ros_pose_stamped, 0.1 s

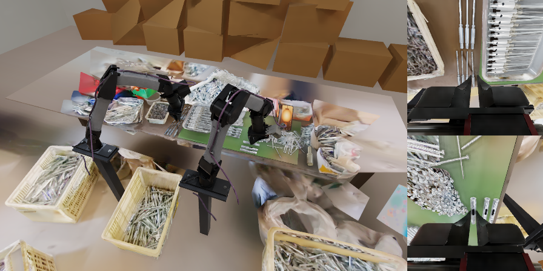R 304 -461 29, 2 -26 -97, -100 -5 0, 12. L 300 -34 67, 37 -4 -93, 7 -100 7, 14. Camera -500 -481 839, 66 25 -71, 35 -94 0
right_pose: {position: {x: 0.3035, y: -0.4615, z: 0.0287}, orientation: {x: 0.719, y: -0.682, z: 0.096, w: 0.090}}
right_gripper: {position: 0.0124}
left_pose: {position: {x: 0.3003, y: -0.0338, z: 0.0672}, orientation: {x: 0.981, y: 0.040, z: 0.190, w: 0.028}}
left_gripper: {position: 0.0139}

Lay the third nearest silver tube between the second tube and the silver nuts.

right_pose: {position: {x: 0.2952, y: -0.4602, z: 0.0239}, orientation: {x: 0.715, y: -0.688, z: 0.085, w: 0.094}}
right_gripper: {position: 0.0000}
left_pose: {position: {x: 0.3004, y: -0.0350, z: 0.0613}, orientation: {x: 0.980, y: 0.043, z: 0.192, w: 0.022}}
left_gripper: {position: 0.0126}
